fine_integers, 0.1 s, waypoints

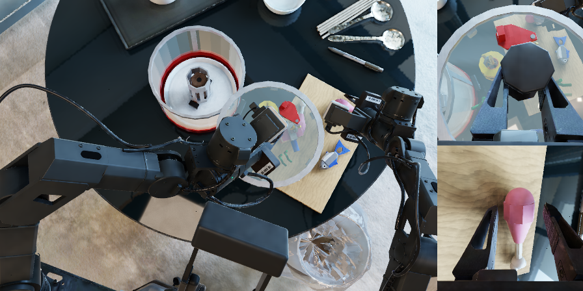R 577 -180 35, 47 43 -77, 86 -4 51, 42. L 410 -24 246, 70 -41 -59, -51 -86 -1, 26. Camera 239 19 960, 15 6 -99, 34 -94 0
57664,-18030,3468,19616,21323,10434,4192,41010,-2387,24596,25119,-6962,12875,2566

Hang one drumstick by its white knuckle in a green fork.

57491,-17713,3024,19738,21376,10344,304,40943,-2305,24614,24999,-7002,12950,0
